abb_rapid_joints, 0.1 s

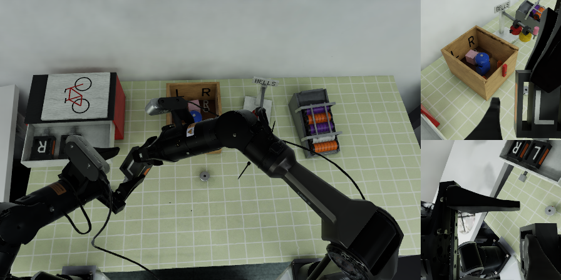R joints 43 94 -88 45 53 -1, 244 95 310, 4 80 -59, 47 -54 -70, 18. L joints -21 49 -48 -36 43 46, 222 127 306, 57 -62 -54, -75 -66 -4, 73. Camera -1 -7 909, 41 -6 -91, -5 -100 4
T_ROB_R: MoveAbsJ [42.5,94.2,-87.8,44.8,52.7,-1.1], vmax, fine, tool0;
T_ROB_R: g_MoveTo 18.0;
T_ROB_L: MoveAbsJ [-20.8,49.3,-47.8,-36.0,43.4,46.1], vmax, fine, tool0;
T_ROB_L: g_MoveTo 73.0;

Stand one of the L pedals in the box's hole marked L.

T_ROB_R: MoveAbsJ [42.3,94.1,-88.2,44.6,52.8,-0.7], vmax, fine, tool0;
T_ROB_R: g_MoveTo 8.1;
T_ROB_L: MoveAbsJ [-7.8,46.2,-50.6,-40.5,58.1,52.4], vmax, fine, tool0;
T_ROB_L: g_MoveTo 73.7;
